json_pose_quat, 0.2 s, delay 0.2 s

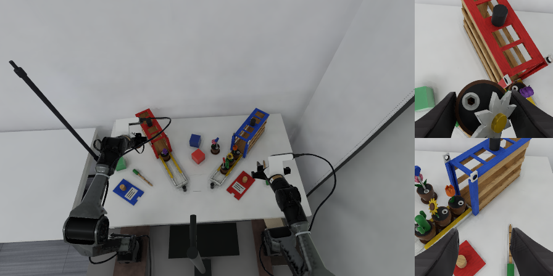R 253 -270 227, 82 7 -56, 9 -100 0, 45. L 381 270 251, 62 2 -79, 9 -100 4, 45. Camera -150 -37 1032, 56 -1 -83, -4 -100 -2
{"right": {"position": [0.253, -0.270, 0.227], "rotation": [0.018, -0.884, -0.039, -0.466], "gripper": 0.045}, "left": {"position": [0.381, 0.270, 0.251], "rotation": [0.005, 0.944, 0.049, 0.328], "gripper": 0.045}}

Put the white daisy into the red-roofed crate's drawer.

{"left": {"position": [0.307, 0.179, 0.210], "rotation": [0.025, 0.942, 0.085, 0.324], "gripper": 0.042}}
